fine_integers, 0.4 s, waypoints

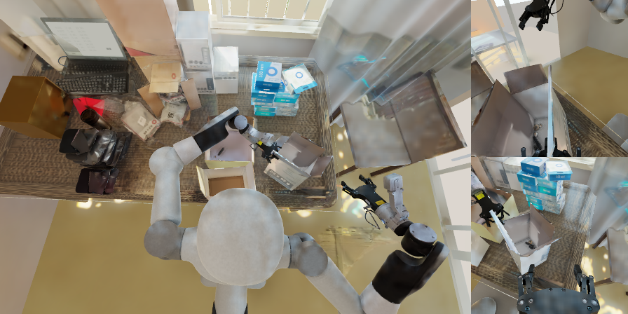R 256 -434 352, 76 30 -58, 37 -93 1, 69. L 381 -167 219, -38 -76 -52, -83 53 -17, 5. Camera 80 10 1119, 30 2 -95, 7 -100 0
25623,-43416,35175,-26050,-5091,-13398,6940,38093,-16750,21871,9695,-19942,7598,464

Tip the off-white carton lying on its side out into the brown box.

25623,-43416,35175,-26050,-5091,-13398,6940,37239,-15186,20777,8888,-20343,7671,0
